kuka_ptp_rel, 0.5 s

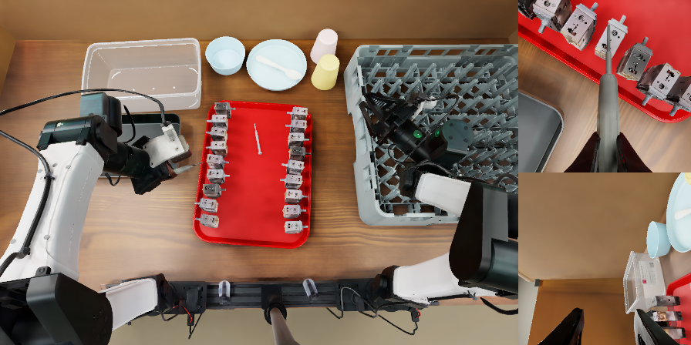R joints -17 100 34 63 -55 88, 412 -221 205, 77 64 -2, -3 1 -100, 34. L joints 10 85 67 -70 24 72, 265 220 164, 10 -40 -91, -89 -44 10, 11. Camera 60 28 787, 31 -1 -95, -2 -100 0

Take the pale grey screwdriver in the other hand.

R: PTP_REL {A1 5.37, A2 -1.92, A3 -3.72, A4 2.14, A5 0.20, A6 0.21}
R: GRIP(35.3)
L: PTP_REL {A1 -10.04, A2 -18.30, A3 -20.67, A4 34.70, A5 4.83, A6 -56.34}
L: GRIP(0.0)
